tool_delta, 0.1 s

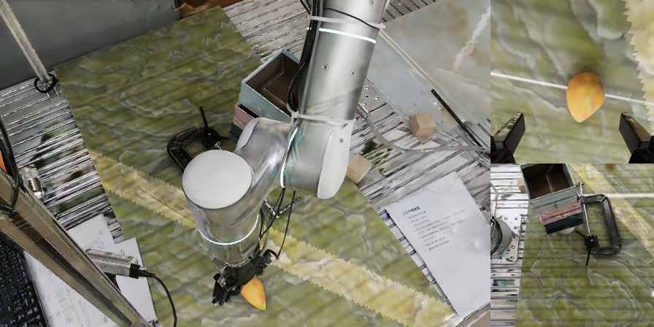R 6 935 223, 10 99 -12, 75 1 66, 88. Camera 1007, 1 87 50, 100 -1 0

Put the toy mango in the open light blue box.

R486514502500500499499
